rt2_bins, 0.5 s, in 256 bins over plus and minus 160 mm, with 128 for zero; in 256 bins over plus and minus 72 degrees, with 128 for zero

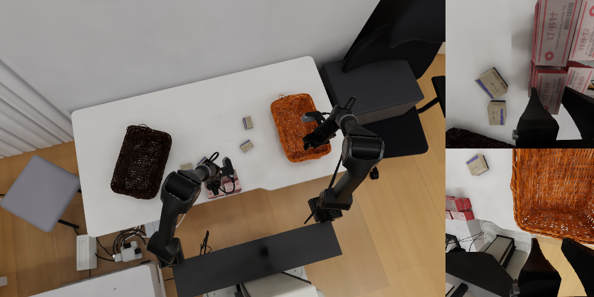R 238 -333 167, -13 31 -94, 2 -95 -32, 37. L 225 82 66, 4 0 -100, -100 -3 -4, 38. Camera -56 113 1428, 28 -8 -96, -26 -97 0

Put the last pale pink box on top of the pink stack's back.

0 128 128 128 128 128 128 158 128 128 128 128 128 128 126
